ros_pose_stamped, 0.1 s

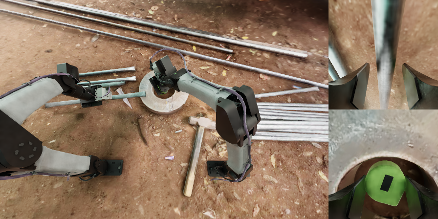R 435 26 30, 43 41 -80, 63 -77 -5, 62. L 348 403 45, 21 -11 -97, -97 -12 -19, 55. Camera 93 1 612, 33 1 -94, 1 -100 0
right_pose: {position: {x: 0.4354, y: 0.0263, z: 0.0302}, orientation: {x: -0.898, y: -0.310, z: -0.285, w: 0.129}}
right_gripper: {position: 0.0615}
left_pose: {position: {x: 0.3482, y: 0.4032, z: 0.0451}, orientation: {x: -0.741, y: 0.662, z: -0.114, w: 0.027}}
left_gripper: {position: 0.0547}

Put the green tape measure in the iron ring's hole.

right_pose: {position: {x: 0.4355, y: 0.0262, z: 0.0302}, orientation: {x: -0.898, y: -0.311, z: -0.285, w: 0.129}}
right_gripper: {position: 0.0475}
left_pose: {position: {x: 0.3484, y: 0.4034, z: 0.0452}, orientation: {x: -0.740, y: 0.662, z: -0.114, w: 0.027}}
left_gripper: {position: 0.0533}
